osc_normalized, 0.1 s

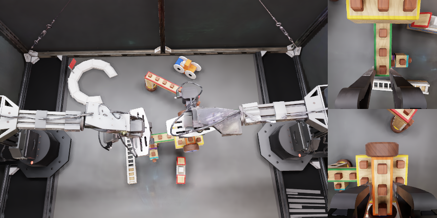R 27 -81 161, 15 1 -99, 10 -99 0, 31. L 14 49 128, 3 -18 -98, -99 -11 -1, 22. Camera -146 0 925, 31 0 -95, -3 -100 -1

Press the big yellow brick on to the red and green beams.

[0.000, 0.000, 0.000, 0.000, 0.000, 0.000, 1.00, -0.014, 0.003, -0.012, 0.006, -0.004, -0.011, 0.25]
